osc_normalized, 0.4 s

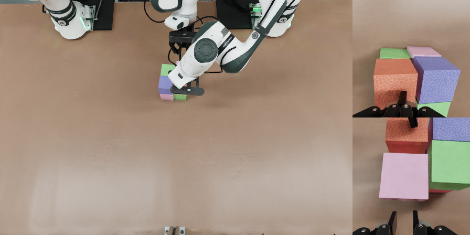R 241 51 99, 37 -3 -93, -4 -100 2, 25. L 375 33 136, -24 -22 -95, -1 -97 23, 0. Camera 860 28 1034, -33 -1 -94, 0 100 -1

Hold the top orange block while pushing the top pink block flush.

[0.071, -0.008, -0.006, 0.000, 0.000, 0.000, 0.42, -0.012, 0.000, -0.004, 0.000, 0.000, 0.000, 0.99]
